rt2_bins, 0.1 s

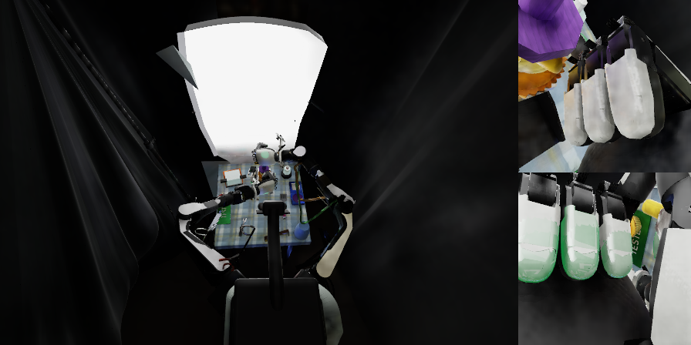R 606 9 270, 50 12 -85, 21 -98 -2, 0, tips 50 89 64, 57 73 72, 27 85 -5, 45 78 -12, 57 80 -32. L 555 2 133, 75 -3 -66, -4 -100 1, 89, tips 31 -132 75, 37 -17 85, 18 -76 6, 34 -76 -8, 49 -75 -21. Camera -171 38 1256, 55 -1 -84, -1 -100 0

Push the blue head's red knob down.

0 127 128 133 124 131 127 255 128 128 128 128 128 128 128 128 128 128 128 128 128 128 128 128 128 128 128 128 128 0 128 128 128 128 128 128 128 128 128 128 128 128 128 128 128
